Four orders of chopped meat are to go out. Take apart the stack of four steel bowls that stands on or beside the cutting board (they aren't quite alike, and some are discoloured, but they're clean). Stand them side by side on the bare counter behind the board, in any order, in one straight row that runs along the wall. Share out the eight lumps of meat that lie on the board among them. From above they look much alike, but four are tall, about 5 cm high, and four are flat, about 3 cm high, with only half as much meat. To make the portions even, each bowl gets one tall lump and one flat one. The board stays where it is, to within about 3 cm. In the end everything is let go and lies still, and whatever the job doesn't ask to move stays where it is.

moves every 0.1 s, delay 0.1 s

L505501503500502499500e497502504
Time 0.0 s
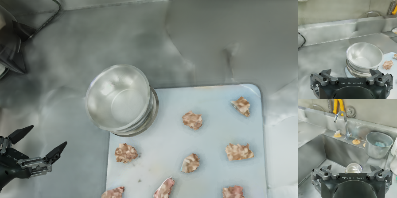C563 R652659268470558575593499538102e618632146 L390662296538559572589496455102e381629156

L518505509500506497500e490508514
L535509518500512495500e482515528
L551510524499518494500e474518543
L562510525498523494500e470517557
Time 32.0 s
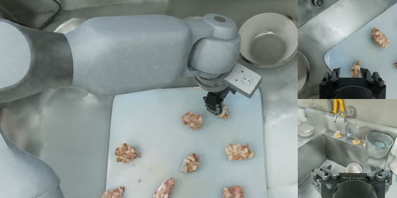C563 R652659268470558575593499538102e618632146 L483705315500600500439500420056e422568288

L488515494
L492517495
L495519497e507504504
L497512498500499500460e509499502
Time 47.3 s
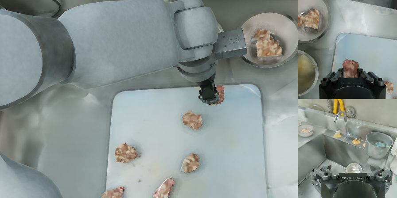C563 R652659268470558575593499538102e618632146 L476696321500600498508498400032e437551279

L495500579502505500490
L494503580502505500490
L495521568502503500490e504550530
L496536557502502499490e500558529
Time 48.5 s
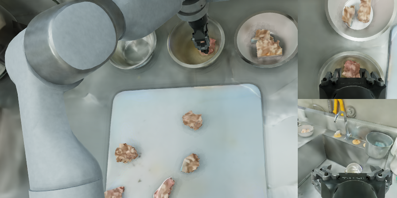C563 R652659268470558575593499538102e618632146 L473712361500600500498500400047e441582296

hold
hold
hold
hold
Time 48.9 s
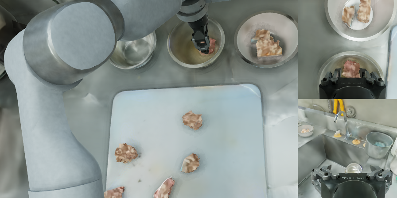C563 R652659268470558575593499538102e618632146 L473712361500600500498500400047e440580296

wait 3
L500481495
L499461491
L495461468500497500500
L490474445499493500500
L488493424497491500506
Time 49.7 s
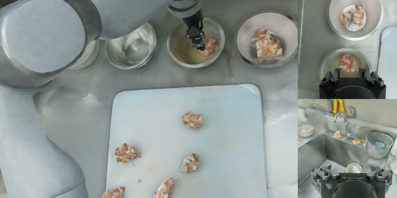C563 R652659268470558575593499538102e618632146 L471699354500600502503502400047e434569290

L490500423498490500506
L490504421498490500511e481471475
L490504422498489500509e489470474
L484504423498489501513
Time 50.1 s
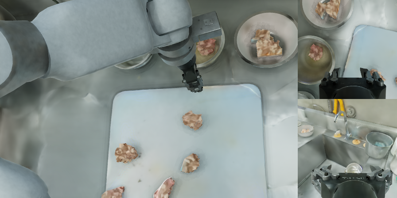C563 R652659268470558575593499538102e618632146 L467698326501600501520501402056e422557280

L484504424498489501509
L485504424498490501505e497476476
L486503424498491500500e510472475
L486502439498494501500
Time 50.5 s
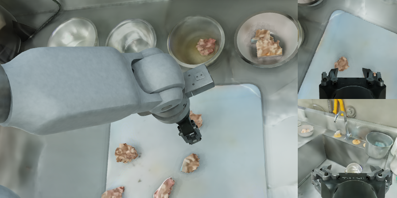C563 R652659268470558575593499538102e618632146 L461699298501600501536500407067e417548271

L489502450498497501500
L495501475e512489492
L497501489e515491496
L498500500
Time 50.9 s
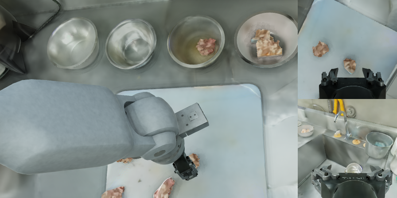C563 R652659268470558575593499538102e618632146 L458699282501600500540499408067e420543266

hold
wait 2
L499518499
L498536499
L497536498e515525531
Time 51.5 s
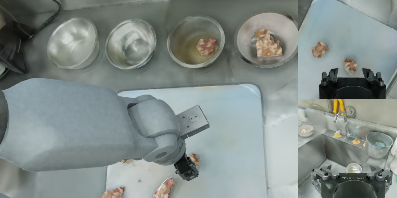C563 R652659268470558575593499538102e618632146 L458704282501600500540499408067e422544268

L498527500e512519523
L498514502500500501460
L498506501500500500460
L500501503501500500460
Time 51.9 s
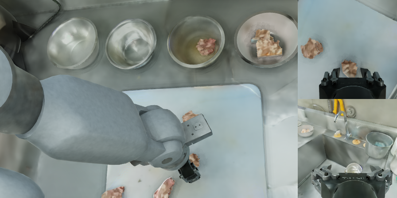C563 R652659268470558575593499538102e618632146 L457713281500600499540499408047e426552277

L500501501500499500463
L500501501500500500467
L500500501500500500467
L499479502500500500467
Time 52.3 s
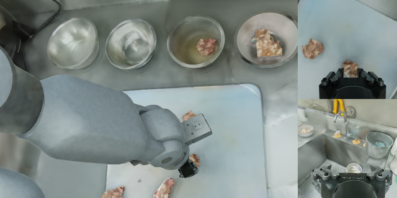C563 R652659268470558575593499538102e618632146 L457713281501600499540499409034e426551276

L498458504
L495457513
L491465520e502473467
L493481516e507484482
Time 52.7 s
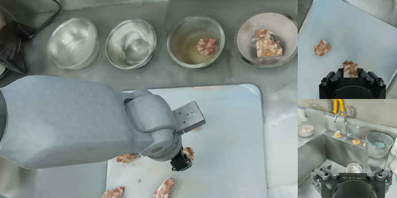C563 R652659268470558575593499538102e618632146 L456700284501600498540498408033e423542266

L498494509
L500500499
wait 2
L491499517
L482499535500499500490
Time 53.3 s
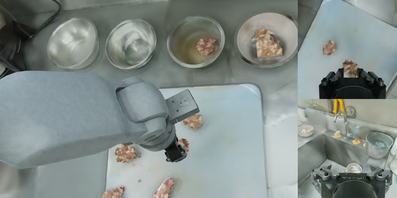C563 R652659268470558575593499538102e618632146 L454696288501600499540499408033e424539263

L473499556501497500490e502507510
L469498564501497500490e506509514
L466497570502497501490
L467497569502497501490
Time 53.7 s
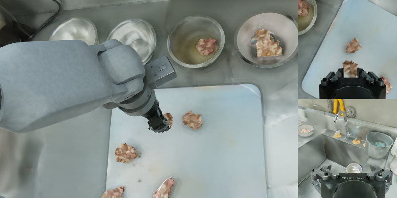C563 R652659268470558575593499538102e618632146 L444696307501600498542498409033e424543267

L468497568502497500490
L467497568502497500490
L466497569502496500490
L466497569502497500490
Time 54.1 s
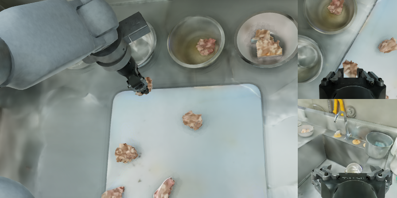C563 R652659268470558575593499538102e618632146 L432696332501600498545498410033e424551276

L466501569502497501490
L466506568502497501490
L473524555
L478538544
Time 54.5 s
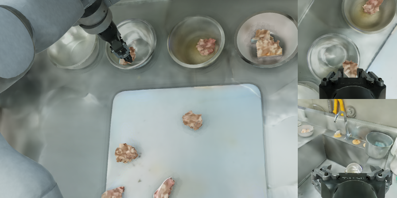C563 R652659268470558575593499538102e618632146 L419699357500600499547499412033e424566287

L490537522
L497528511
L501513506501499499516
L501505502500499499516
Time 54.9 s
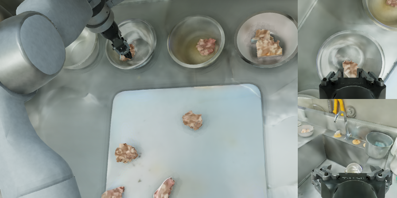C563 R652659268470558575593499538102e618632146 L415713364500600499548499412034e425581294

L500499502501500500513
hold
hold
hold
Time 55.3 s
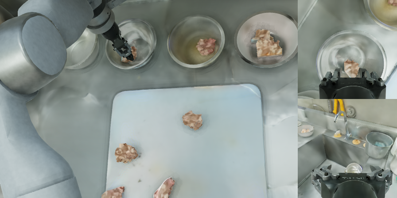C563 R652659268470558575593499538102e618632146 L415713365500600500548500412047e424581294

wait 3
L500480499
L501461497
L505454479500497501500
L510461456498495502500
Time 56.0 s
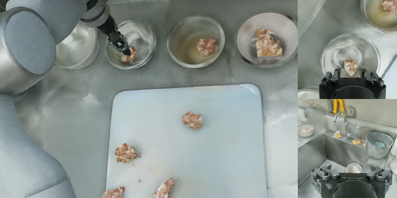C563 R652659268470558575593499538102e618632146 L416703364500600501549501413047e424574290

L516479437496494501500
L517493430496493501500
L518501425496492502505
L518503425496491502505e514467475
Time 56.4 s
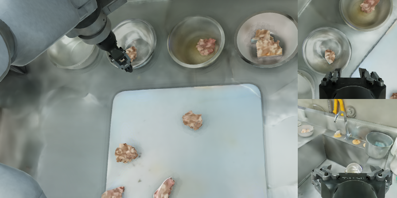C563 R652659268470558575593499538102e618632146 L422694343498600499557500418048e423555279

L518503425496491502508e521470478
L514502427496491504505
L514502427496491503507
L516502427496492503505
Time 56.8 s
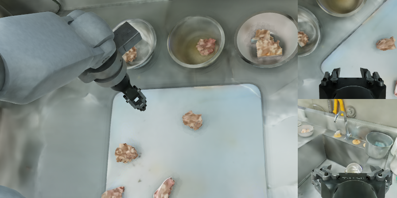C563 R652659268470558575593499538102e618632146 L430694315496600496569500427056e428543269

L517504427496492503505e516482481
L518505428496492502500e515485483
L516508429496493502500
L516510430497494502500
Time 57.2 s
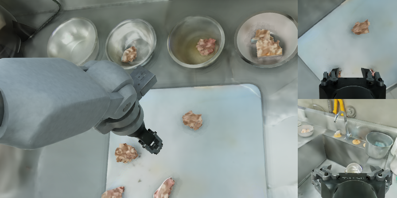C563 R652659268470558575593499538102e618632146 L437696288493599492578500437061e432537261

L513510442498497501500e493499498
L509509454498499501500e483504502
L506505476
L502502490
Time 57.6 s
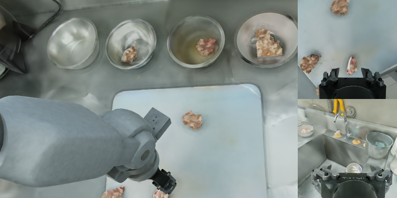C563 R652659268470558575593499538102e618632146 L441699268492599489581500441061e431536260

hold
hold
L498518498500507500500
L496536496500515500500
L496535492499509500500e485535538
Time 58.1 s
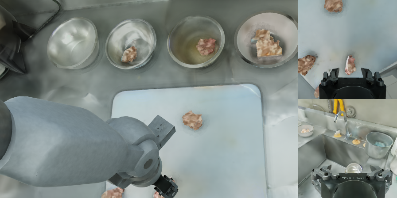C563 R652659268470558575593499538102e618632146 L441704267491599490576500435061e430539265

L497526494e478530526
L499514498499500500460
L500505501500500500460
L500501503500500500460
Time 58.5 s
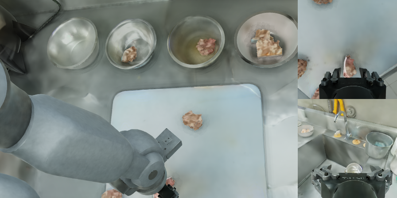C563 R652659268470558575593499538102e618632146 L440713265491599489573499431041e426549275

L500501501500500500469e493502500
L500501500500500500473e493502500
L500500500500500500473
L500479502500500500473
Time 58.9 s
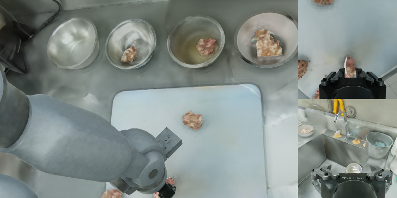C563 R652659268470558575593499538102e618632146 L440713265491599490573500431028e425547272

L501458504
L503457514
L504465520
L503482517e508487484
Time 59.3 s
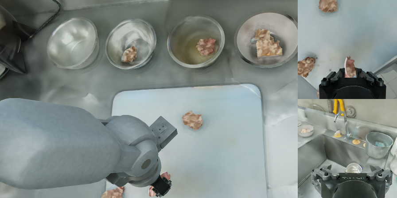C563 R652659268470558575593499538102e618632146 L441699268491599489573499431028e424539262

L502494509e508495495
hold
hold
hold
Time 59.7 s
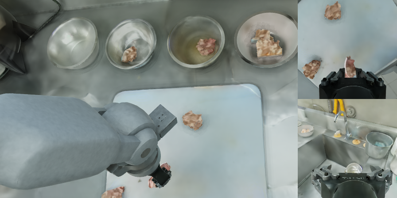C563 R652659268470558575593499538102e618632146 L442696271491599490572500431028e426536259

L503500521501502499490
L507499542501505498490
L512499565503507496490
L514498574504509495490e514509518
L514498577505510494490e519510519
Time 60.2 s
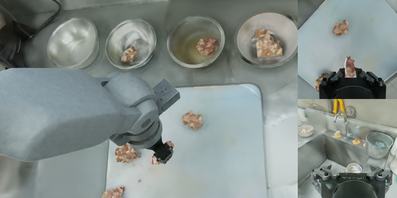C563 R652659268470558575593499538102e618632146 L445696288494599491566497425028e425539263

L512498578506511495490
L511498577505510494490
L514497577505511493490
L514497578506511494490e508522524
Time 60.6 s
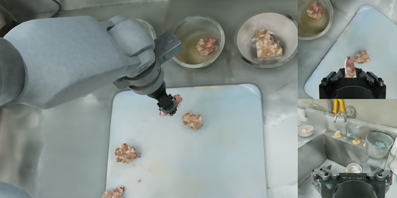C563 R652659268470558575593499538102e618632146 L451696317502600497552496415028e430546272

L515497578506511494490e509525525
L514500578505510495490
L513503578505509495490
L512520567504507496490
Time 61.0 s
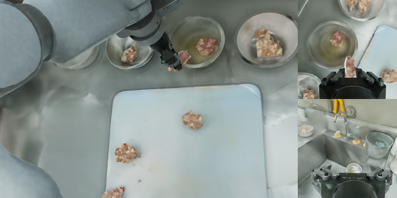C563 R652659268470558575593499538102e618632146 L457697346510599501537497407028e433557283

L511534556504504497490
L507536530e498543521
L504529513e493530512
L503515505501499499516
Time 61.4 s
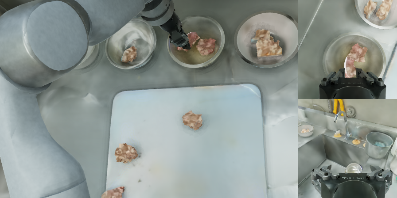C563 R652659268470558575593499538102e618632146 L460709362513599504532499405028e435574293

L501506502500500500516
L500500503500500500514
L500500502500500500505
hold
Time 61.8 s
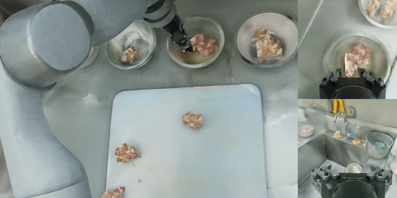C563 R652659268470558575593499538102e618632146 L460712363514599504532499405043e434576294

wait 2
L499483497
L496466494
L496463474501507501500
L495471453500514503500
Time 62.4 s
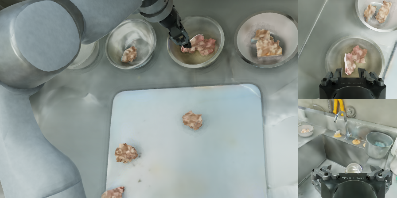C563 R652659268470558575593499538102e618632146 L460703362513599505530501405043e433570291

L500487436498520505514e486464475
L501496435499524505514e487471478
L506501432498525504521
L505501434498525505514
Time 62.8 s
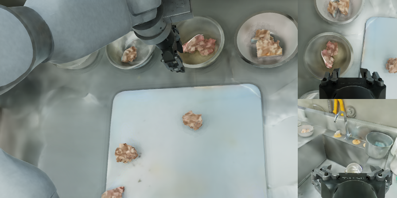C563 R652659268470558575593499538102e618632146 L459696341507600502500502400057e429556281

L503503434498524505511
L502502434499522505505e492483482
L501502445499514503500e485490486
L505502456498508500500
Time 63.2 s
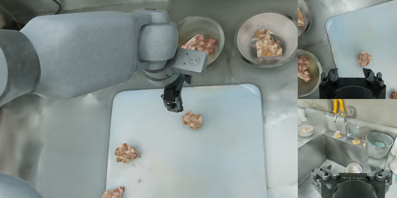C563 R652659268470558575593499538102e618632146 L460697317500600501468501405070e429547274

L501501477499503500500
L501500491
hold
hold
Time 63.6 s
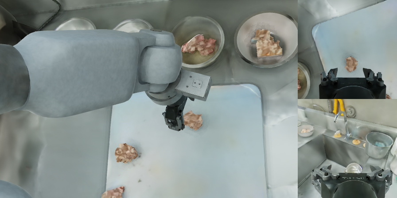C563 R652659268470558575593499538102e618632146 L461697309500600500464500407070e427547272

hold
L500519499500508500500
L499539498500515500500
L498540494499510500500
L497530498e494524519
L498516501500500500460e489517511
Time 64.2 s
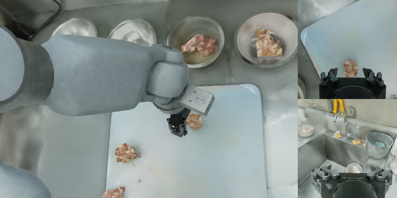C563 R652659268470558575593499538102e618632146 L461709308500600500452500412070e429553279

L500506500500499500460
L501500502500500500460
L501500501500500500460
L500500501500500500471
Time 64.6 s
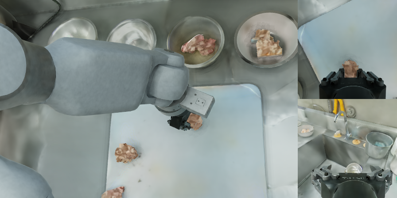C563 R652659268470558575593499538102e618632146 L460712308500600500452500412029e427556281

L500500500500500500473
L499480501500500500473
L498460503500500500473
L493459513
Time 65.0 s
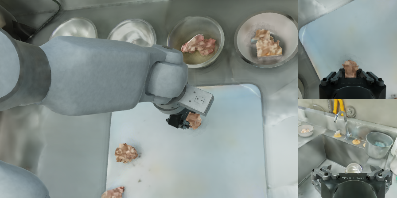C563 R652659268470558575593499538102e618632146 L460707308500600500452499412027e426554279

L487469518e484488483
L489484514e488496492
L497495507
hold
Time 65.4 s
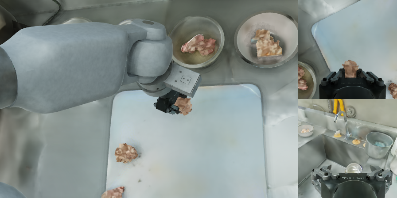C563 R652659268470558575593499538102e618632146 L457696314500600500452500412027e421548272

hold
L489499518500498500490
L478498537500495500490
L468496558501491500490
L465495565501490500490
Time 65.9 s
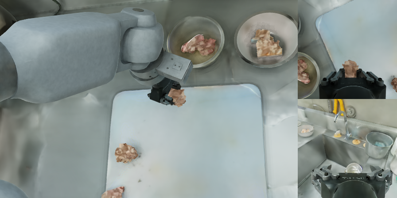C563 R652659268470558575593499538102e618632146 L452696322500600499456499410027e420551274

L463494570501488501490
L463493570502487501490
L463498570502488500490
L462504569502489500490
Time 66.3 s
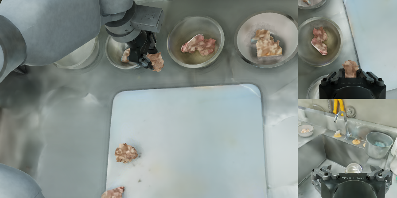C563 R652659268470558575593499538102e618632146 L439695347500600498470498405027e420561282

L468523558502491500490
L477539545502494500490
L488539522
L496530510
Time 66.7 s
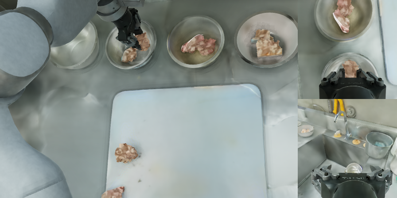C563 R652659268470558575593499538102e618632146 L427707366500600499480499402027e421578292

L502513506501500500516
L501504502500500500516
L501499502501500500514
L501499501500500500505
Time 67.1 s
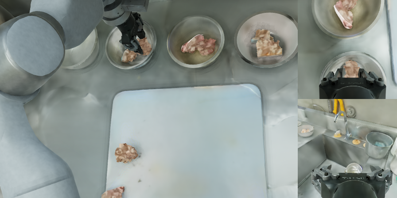C563 R652659268470558575593499538102e618632146 L427712367500600499481499402040e422584294

hold
hold
hold
hold
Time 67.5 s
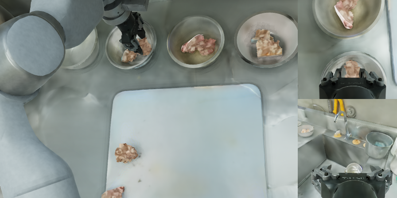C563 R652659268470558575593499538102e618632146 L427712368500600499481499402042e422582293

L500480497
L499461494
L492457474501499499500
L486468449500497499500
L485486429498496498500
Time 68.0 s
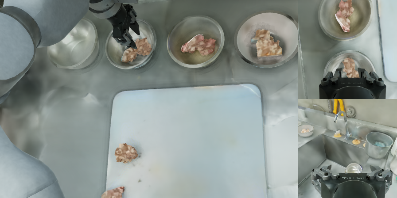C563 R652659268470558575593499538102e618632146 L426697362501600502482502402042e417571287

L488498425497497497500
L487503422497497497509
L487504424498496497509
L488503424498496497513
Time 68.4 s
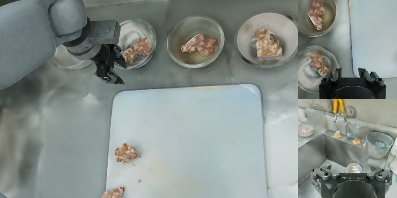C563 R652659268470558575593499538102e618632146 L419694335504600501488502401047e403557269

L487503424498495496508
L488503425498495496512
L488503426498496497508
L489504426498496497508
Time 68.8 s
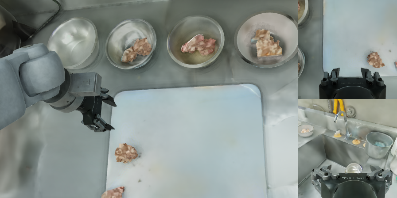C563 R652659268470558575593499538102e618632146 L413695307509600501495501400061e391550250

L489505426498496496505
L489508426498496496500
L489510428499496497500
L492510441499497498500
